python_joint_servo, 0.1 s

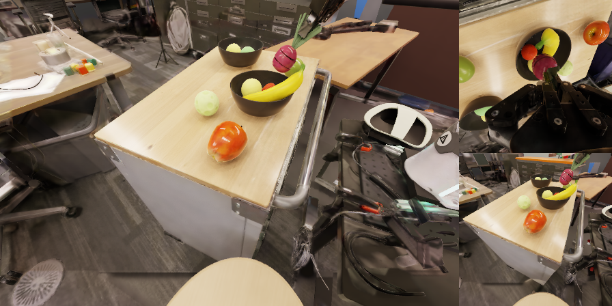R joints -2 -40 -10 -162 24 145 -13, 414 -36 183, 44 25 -86, 20 91 36, 10. Camera 378 466 310, 27 -61 -75, -92 -40 -1
arm.servo_j([-0.043, -0.691, -0.174, -2.835, 0.419, 2.532, -0.219])
arm.gripper.move(0.010)

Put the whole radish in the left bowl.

arm.servo_j([-0.042, -0.745, -0.196, -2.852, 0.413, 2.520, -0.246])
arm.gripper.move(0.000)
